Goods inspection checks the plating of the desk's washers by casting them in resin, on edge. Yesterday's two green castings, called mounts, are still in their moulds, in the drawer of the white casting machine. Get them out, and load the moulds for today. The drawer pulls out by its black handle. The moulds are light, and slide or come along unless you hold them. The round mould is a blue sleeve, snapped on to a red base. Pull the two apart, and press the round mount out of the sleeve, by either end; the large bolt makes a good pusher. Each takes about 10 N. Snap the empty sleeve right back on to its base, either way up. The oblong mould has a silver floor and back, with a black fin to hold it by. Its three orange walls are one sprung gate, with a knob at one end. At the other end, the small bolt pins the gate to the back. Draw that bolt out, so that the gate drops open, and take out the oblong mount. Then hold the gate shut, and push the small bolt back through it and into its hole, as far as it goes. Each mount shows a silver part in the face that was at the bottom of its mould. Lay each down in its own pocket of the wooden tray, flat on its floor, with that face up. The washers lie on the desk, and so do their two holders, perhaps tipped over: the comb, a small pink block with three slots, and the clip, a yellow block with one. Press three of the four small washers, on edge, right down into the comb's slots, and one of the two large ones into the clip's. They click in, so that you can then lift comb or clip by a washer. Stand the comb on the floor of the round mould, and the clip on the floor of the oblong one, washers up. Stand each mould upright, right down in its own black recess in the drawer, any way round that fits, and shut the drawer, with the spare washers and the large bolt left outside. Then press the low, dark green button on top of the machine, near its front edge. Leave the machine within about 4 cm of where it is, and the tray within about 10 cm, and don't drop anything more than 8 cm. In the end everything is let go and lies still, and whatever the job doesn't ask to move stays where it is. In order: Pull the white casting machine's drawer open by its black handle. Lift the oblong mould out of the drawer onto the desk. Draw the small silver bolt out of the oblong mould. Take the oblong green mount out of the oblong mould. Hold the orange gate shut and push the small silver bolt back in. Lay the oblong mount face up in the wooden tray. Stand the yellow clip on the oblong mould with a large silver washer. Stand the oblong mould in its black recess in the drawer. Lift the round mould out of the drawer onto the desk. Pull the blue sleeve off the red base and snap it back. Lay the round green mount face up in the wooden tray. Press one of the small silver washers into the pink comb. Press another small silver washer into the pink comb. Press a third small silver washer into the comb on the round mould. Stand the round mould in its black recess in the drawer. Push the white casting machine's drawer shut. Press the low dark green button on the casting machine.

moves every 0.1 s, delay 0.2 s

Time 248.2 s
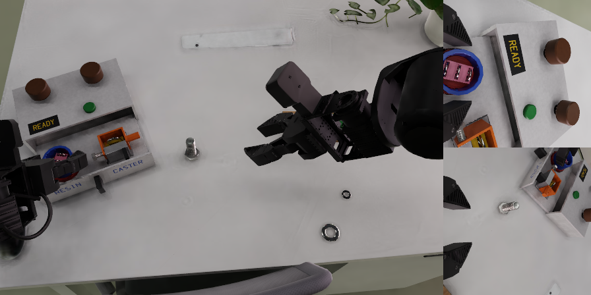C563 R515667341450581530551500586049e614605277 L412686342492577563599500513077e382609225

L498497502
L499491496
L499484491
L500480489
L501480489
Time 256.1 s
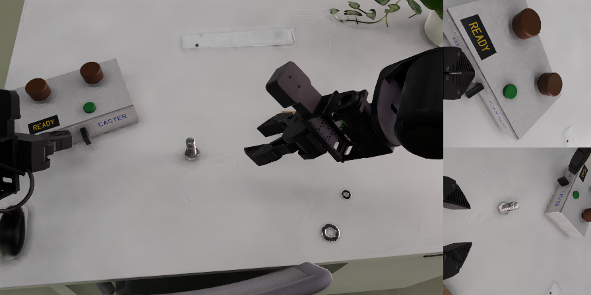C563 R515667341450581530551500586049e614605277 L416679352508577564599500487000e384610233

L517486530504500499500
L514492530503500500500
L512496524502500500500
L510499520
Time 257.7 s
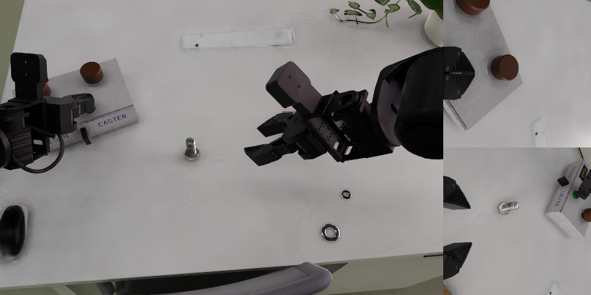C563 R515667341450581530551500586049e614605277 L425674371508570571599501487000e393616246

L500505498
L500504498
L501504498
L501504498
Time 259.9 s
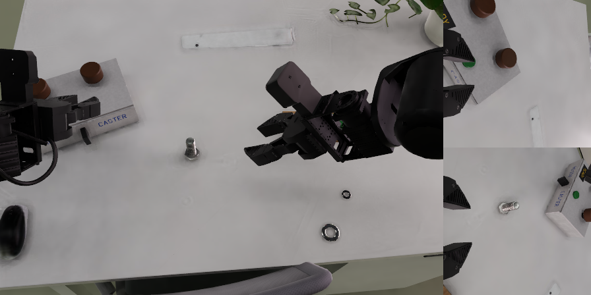C563 R515667341450581530551500586049e614605277 L431659358508571570599500488039e386610239

hold
hold
hold
hold
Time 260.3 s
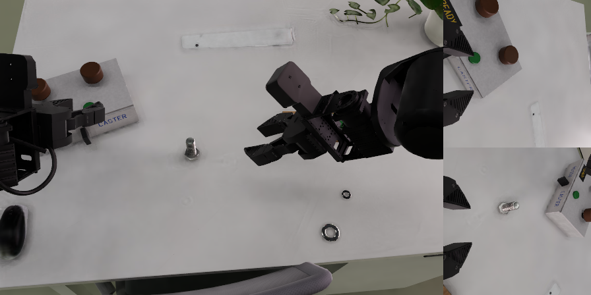C563 R515667341450581530551500586049e614605277 L432657355508571570599501488050e385608236

hold
hold
hold
hold
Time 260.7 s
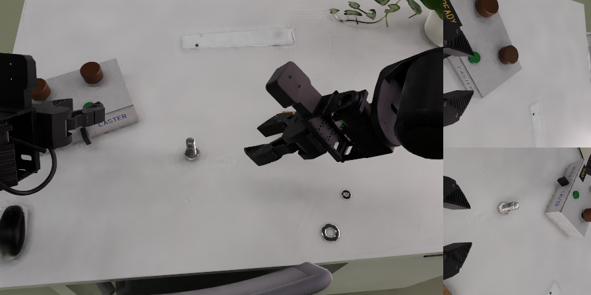C563 R515667341450581530551500586049e614605277 L432657355508571570599501487050e385608236

hold
hold
hold
hold
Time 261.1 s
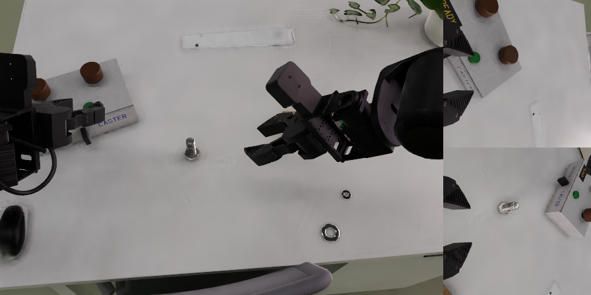C563 R515667341450581530551500586049e614605277 L432657355508571570599501487050e385608236

hold
hold
hold
hold
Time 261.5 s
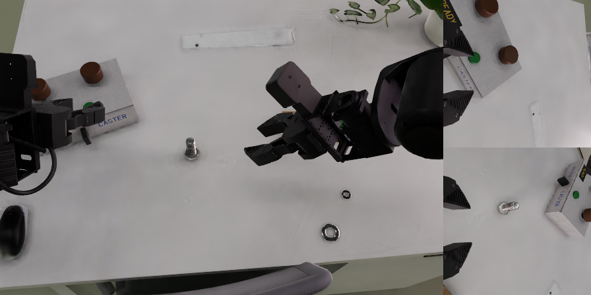C563 R515667341450581530551500586049e614605277 L432657355508571570599501487050e385608236

done
